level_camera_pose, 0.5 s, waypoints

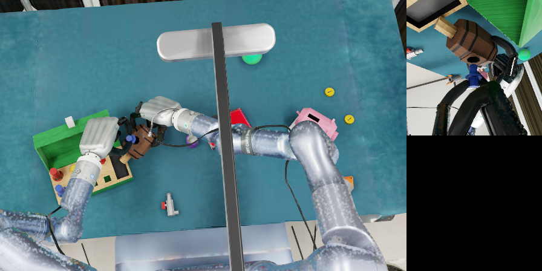R -154 1258 473, -48 74 -48, -72 -1 70, 62, tips -13 87 129, -24 138 147, -25 78 85, -39 80 71, -56 81 63. L -184 1196 445, 82 56 15, -1 -25 97, 14, tips 29 95 116, 53 112 138, 40 78 77, 54 79 64, 69 81 54. Camera 1331, 0 94 35, 100 0 0
R461815368452574452428499570062t500500500i500500500m500500500r500500500l500500500 L454799361582556515499475597014t500500500i500500500m500500500r500500500l500500500

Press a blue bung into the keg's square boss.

R461815368452574452428499570016 L455802362584553514499475597000
